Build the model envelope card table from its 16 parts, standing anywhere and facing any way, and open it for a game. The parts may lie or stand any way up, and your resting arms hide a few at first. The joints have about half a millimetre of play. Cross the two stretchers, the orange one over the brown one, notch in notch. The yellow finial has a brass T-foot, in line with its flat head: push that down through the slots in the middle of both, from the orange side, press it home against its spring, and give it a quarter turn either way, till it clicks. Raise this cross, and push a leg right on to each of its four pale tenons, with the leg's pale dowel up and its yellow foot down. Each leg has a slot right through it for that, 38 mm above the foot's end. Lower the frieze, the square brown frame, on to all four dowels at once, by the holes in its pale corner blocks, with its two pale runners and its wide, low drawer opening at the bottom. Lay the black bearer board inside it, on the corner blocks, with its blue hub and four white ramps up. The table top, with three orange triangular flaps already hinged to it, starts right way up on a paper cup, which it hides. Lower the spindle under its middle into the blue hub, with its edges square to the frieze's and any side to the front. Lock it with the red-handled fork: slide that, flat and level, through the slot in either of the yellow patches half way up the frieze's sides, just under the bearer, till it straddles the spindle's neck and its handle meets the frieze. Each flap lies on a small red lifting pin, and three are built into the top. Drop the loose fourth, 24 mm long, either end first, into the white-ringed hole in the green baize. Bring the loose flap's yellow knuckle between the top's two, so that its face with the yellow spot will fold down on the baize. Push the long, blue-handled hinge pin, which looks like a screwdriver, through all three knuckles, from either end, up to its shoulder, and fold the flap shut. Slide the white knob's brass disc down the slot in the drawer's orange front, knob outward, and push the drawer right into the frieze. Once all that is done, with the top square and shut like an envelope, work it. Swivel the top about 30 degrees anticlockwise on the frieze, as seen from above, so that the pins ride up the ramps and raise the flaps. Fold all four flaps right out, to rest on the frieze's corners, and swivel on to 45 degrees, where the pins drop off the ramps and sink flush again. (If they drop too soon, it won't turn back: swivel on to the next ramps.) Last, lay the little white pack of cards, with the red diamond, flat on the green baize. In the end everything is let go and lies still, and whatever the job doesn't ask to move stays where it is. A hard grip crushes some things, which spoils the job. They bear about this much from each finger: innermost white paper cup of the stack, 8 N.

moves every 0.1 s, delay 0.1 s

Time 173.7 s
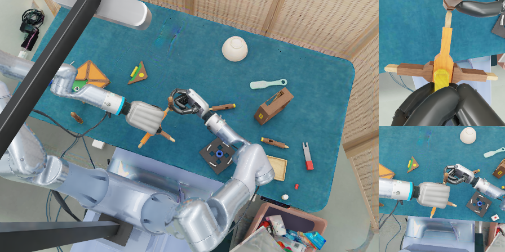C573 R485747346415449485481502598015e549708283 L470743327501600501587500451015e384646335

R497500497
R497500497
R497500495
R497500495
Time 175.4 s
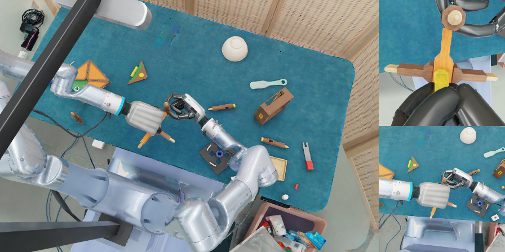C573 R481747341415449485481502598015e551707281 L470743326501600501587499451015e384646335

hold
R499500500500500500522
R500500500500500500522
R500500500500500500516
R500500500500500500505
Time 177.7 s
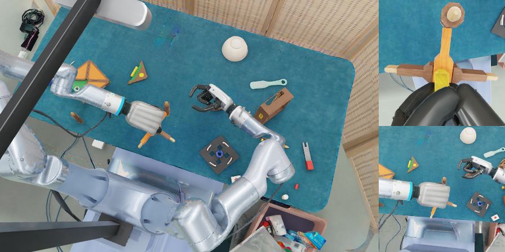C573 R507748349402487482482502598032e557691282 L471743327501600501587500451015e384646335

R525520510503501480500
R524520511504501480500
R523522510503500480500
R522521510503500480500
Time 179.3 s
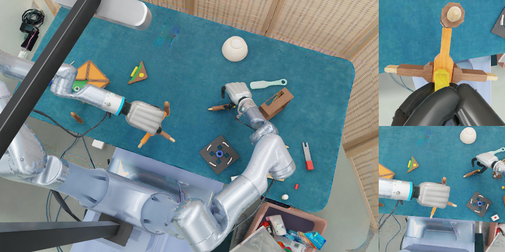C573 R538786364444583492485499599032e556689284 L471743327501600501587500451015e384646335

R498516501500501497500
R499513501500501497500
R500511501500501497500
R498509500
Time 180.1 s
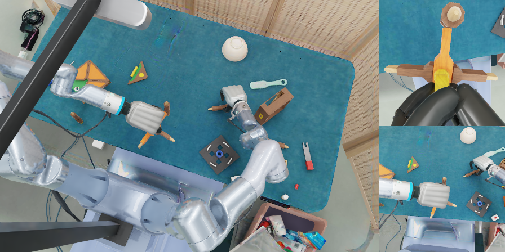C573 R538794365453588493485500599032e555697282 L471743327501600501587500451015e384646335

R497504500
hold
hold
hold
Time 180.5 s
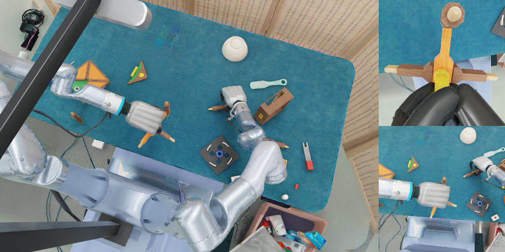C573 R538795364452587493486500599032e554699282 L471743327501600501587500451015e384646335

R497507499
R496512499
R496514499
R498509499
R498507499
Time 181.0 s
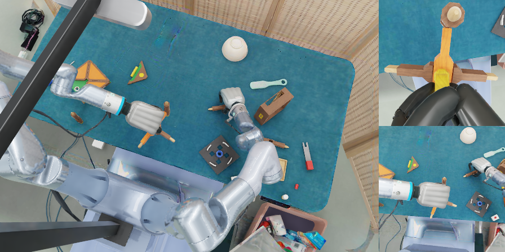C573 R536800364452587493486500599032e553702283 L471743327501600501587500451015e384646335

R498507500
R497508499
R498506500
R498506500
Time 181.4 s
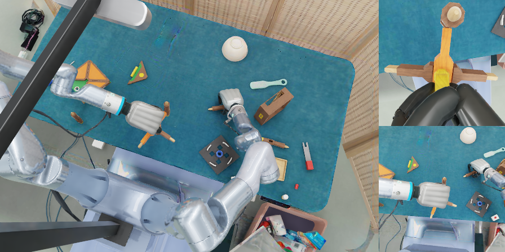C573 R536802364451587493486500599032e551704283 L471743327501600501587500451015e384646335

R498507500
R497505499
R498502499
hold
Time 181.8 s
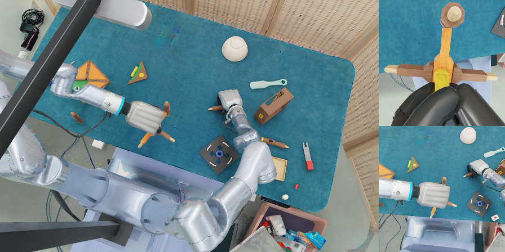C573 R535804364452587493486500599032e550705283 L471743327501600501587500451015e384646335

hold
hold
R500500500500500500465
R500500500500500500465
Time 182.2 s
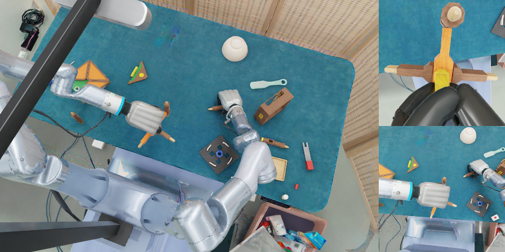C573 R535804364452587493486500599015e550705283 L471743327501600501587500451015e384646335

R500500500500500500489
R500500500500500500489
R500500500500500500489
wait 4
R500491500 L497500515
R500482500 L494500530
R501479501 L494500533502500499490
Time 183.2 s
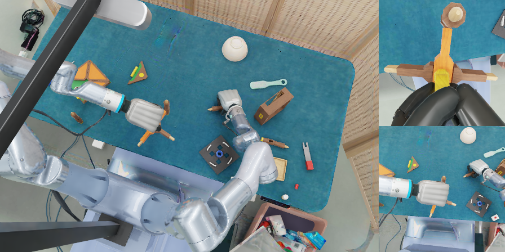C573 R535801364452588493485500599015e552703283 L469743333501600500588499452015e385646335

R499476499500500505490 L494499529
R497472496499500509490 L493500531
R500473496499499506490 L493501531
R496473492498498509490 L494500529501501499490
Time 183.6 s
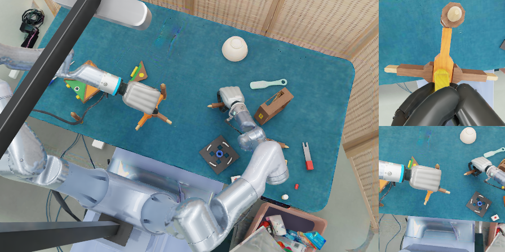C573 R533791363443582492486500599015e556694282 L467742346502600501588499453015e387647336

R491472488497498514490 L494500531
R496481491499498508490 L495501523
R495482490499498509490 L498501508
R489477485497499516490
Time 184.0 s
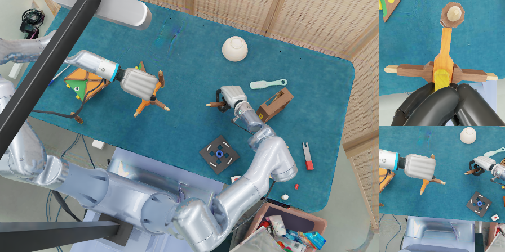C573 R529782359429569490486500599015e558687282 L465742354503600502588499452015e388649338

R490475483497498517490
R489476484497499517490
R488477483498499517490
R488478482498499517490
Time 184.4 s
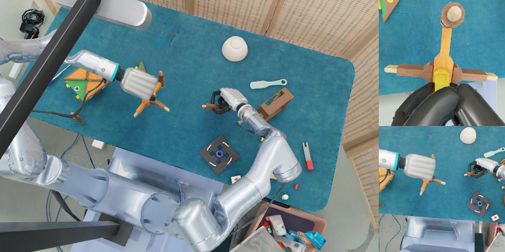C573 R523772352413547486485501599015e559685281 L465742354503600502588499452015e388649338

R488480482497499518490
R487480483497499518490
R485482483497499518490
R483482483497499518490
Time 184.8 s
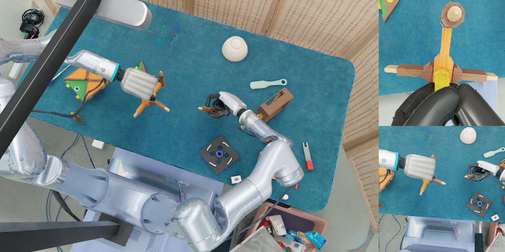C573 R517763345404521484484501599015e560687279 L465742354503600502588499452015e388649338

R483483483497499518490
R482483483497499519490
R481484484496499519490
R480484485496499519490
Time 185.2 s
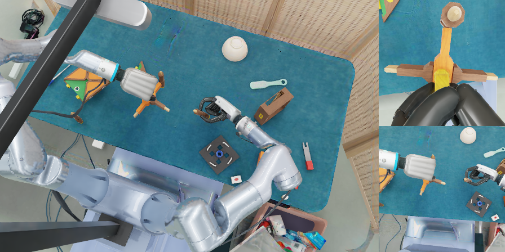C573 R509756339402493483483501598015e560692277 L465742354503600502588499452015e388649338

R479484487497499518490
R478484489497500519490
R475484492497500520490
R475486494497499519490
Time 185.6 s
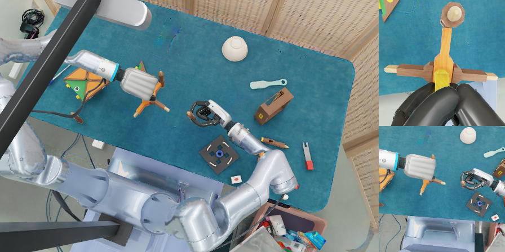C573 R500750335407467483482501598015e559698276 L465742354503600502588499452015e388649338

R483491497498499511490
R486495502499500507490
R486496505499501506490
R484497505499500506490
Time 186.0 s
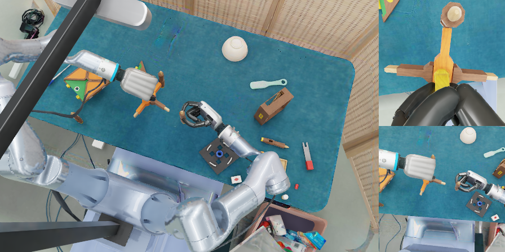C573 R494747334413454484481501598015e556704276 L465742354502600502588499452015e388649338

R487497505500500504490
R492498503500499502490
R494499504
R494500504
